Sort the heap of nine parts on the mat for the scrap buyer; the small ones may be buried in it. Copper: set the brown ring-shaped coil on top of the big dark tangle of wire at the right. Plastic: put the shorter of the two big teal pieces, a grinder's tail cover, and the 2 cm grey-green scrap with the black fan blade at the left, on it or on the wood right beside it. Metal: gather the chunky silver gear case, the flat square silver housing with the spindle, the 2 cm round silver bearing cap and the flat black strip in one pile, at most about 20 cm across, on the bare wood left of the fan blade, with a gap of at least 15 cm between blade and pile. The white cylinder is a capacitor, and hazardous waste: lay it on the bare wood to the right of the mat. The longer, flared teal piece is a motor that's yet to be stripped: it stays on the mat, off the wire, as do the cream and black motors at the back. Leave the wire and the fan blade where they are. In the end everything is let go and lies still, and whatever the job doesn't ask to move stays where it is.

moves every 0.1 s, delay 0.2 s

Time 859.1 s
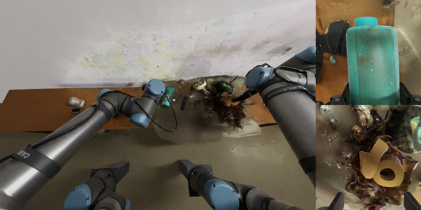C569 R630642316498600500586501550087 L476666304473596504595528485068

L433506474500503500490
L436509475501503500490
L440511477500504500490
L461522485
L480532492
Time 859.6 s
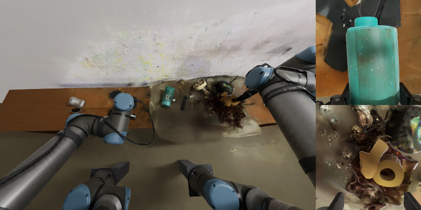C569 R630642316498600500586501550087 L446669293473596506594527480068

L497533498
L498527499
L500519500
L500517500
L500509500500500500514
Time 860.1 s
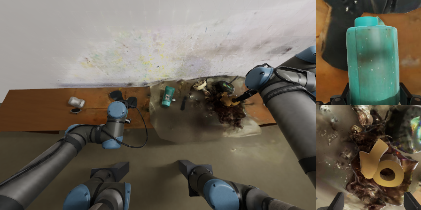C569 R630642316498600500586501550087 L438681290473596506594527478068

L500504500500500500514
L500500500500500500514
L500500500500500500509
hold
hold
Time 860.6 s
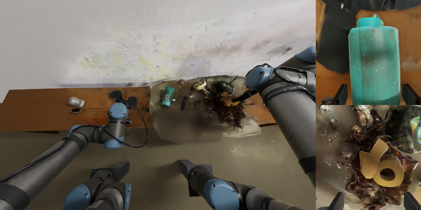C569 R630642316498600500586501550087 L438684290473596506594527478082

L503490499
L506480499500500499500
L512463499500501498500
L516455499500501497500
L535457506500502496466
L550467513499502496466
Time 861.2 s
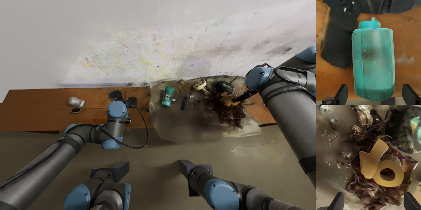C569 R630642316498600500586501550087 L440676289475597506594526477081

L564480519499502496468
L565486520499501496484
L567494521499501496500
L567497521498502496500
L568501521498502496500
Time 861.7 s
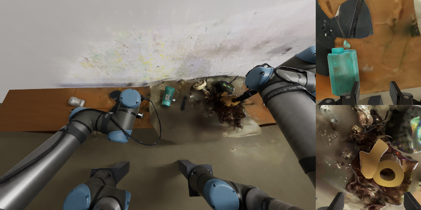C569 R630642316498600500586501550087 L464664295481598505595520475048

L568501521499502496500
L568502521499501496500
L567502521499502496500
L567503521498502496500
L567503521499502496500
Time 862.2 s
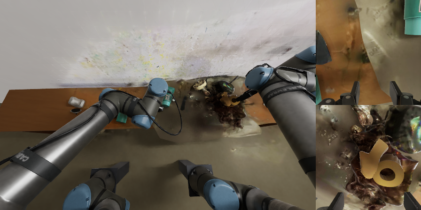C569 R630642316498600500586501550087 L492664304487599504595514472048

L568503520499501496500
L568503520499501496500
L567503520498502496500
L567503521498502496500
L566505520499502496500
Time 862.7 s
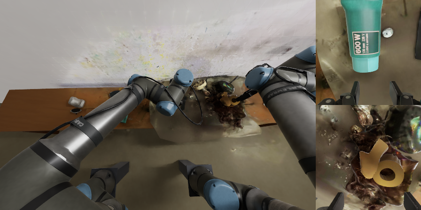C569 R630642316498600500586501550087 L526664314494600502595506470048

L565507520499501496500
L547520514499501497500
L531531509
L512532502
L507524501
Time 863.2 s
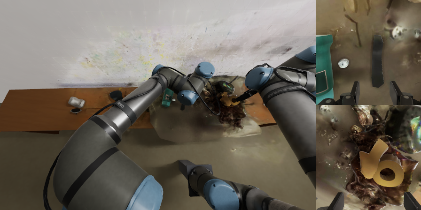C569 R630642316498600500586501550087 L552669323500600500595500467048

L501512500
L501507499
L500502499
L500502499
hold
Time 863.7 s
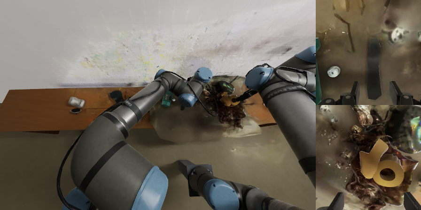C569 R630642316498600500586501550087 L555676323500600500594500467048

hold
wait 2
L501511500
L501522500
L500527499
L500524499
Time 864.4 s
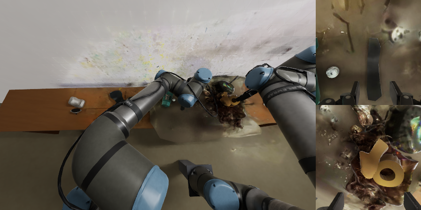C569 R630642316498600500586501550087 L555679323500600500594500467048

L500519500
L500516500
L500509500500500500460
L500504500500500500460
L500500500500500500460
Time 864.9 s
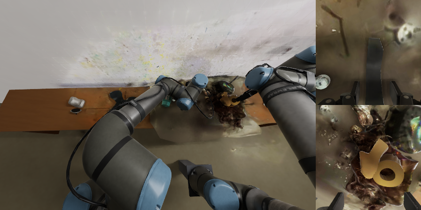C569 R630642316498600500586501550087 L555688323500600500594500467048

L500499500500500500470
L499498500500500500476
L499498500500500500476
L499498500500500500476
L500498500
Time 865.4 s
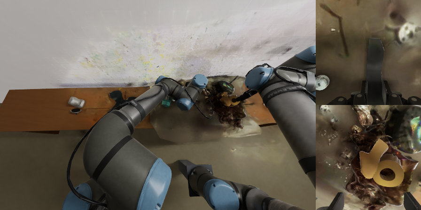C569 R630642316498600500586501550087 L555689323500600500594500467025

L500498500
L500498501
L500498501
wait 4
L500491500
L500483500
L500471500
L500466501
L491454500
L482446500
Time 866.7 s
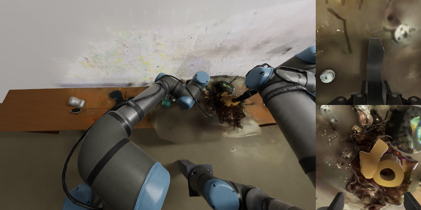C569 R630642316498600500586501550087 L555681323500600500594500467025

L459460498
L442481497
L428498496
L429498497
L429499496
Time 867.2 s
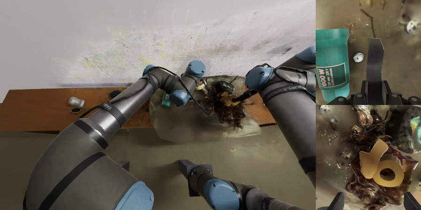C569 R630642316498600500586501550087 L539665323500600500594500467025

L429499497
L428500496
L428500497
L429499496
L429499497
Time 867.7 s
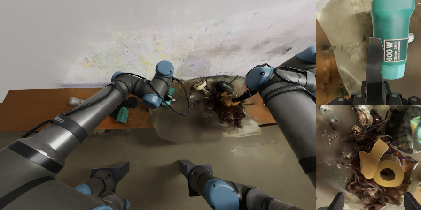C569 R630642316498600500586501550087 L510665322500600500594500467025

L429499496
L428499496
L429499496
L429500496
L429500496
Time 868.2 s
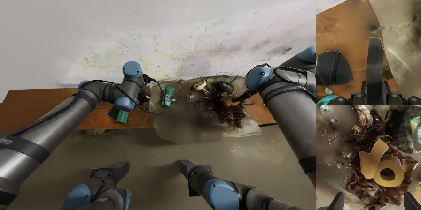C569 R630642316498600500586501550087 L474664320500600500594500467025

L428500496
L429499497
L429500496
L429500496
L429500496
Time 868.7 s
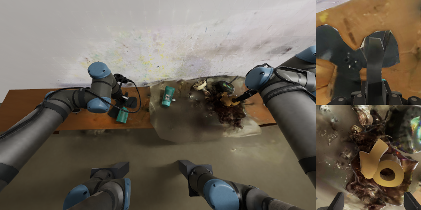C569 R630642316498600500586501550087 L442663319500600500594500467025

L429499496
L429499496
L429500495
L429500496
L429500496
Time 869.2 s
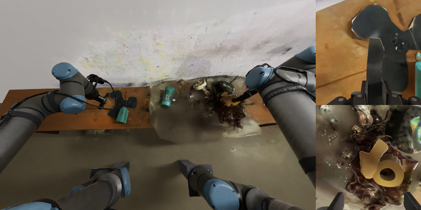C569 R630642316498600500586501550087 L412662318500600500594500467025

L429500497
L429500496
L429500496
L429501496
L429501496
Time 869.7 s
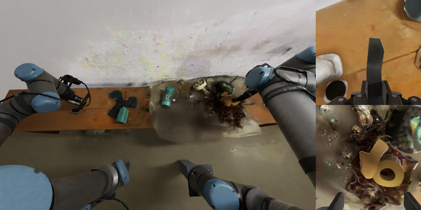C569 R630642316498600500586501550087 L377661317500600501594500467025

L429501496
L429501496
L440512496
L451522497
L473537498
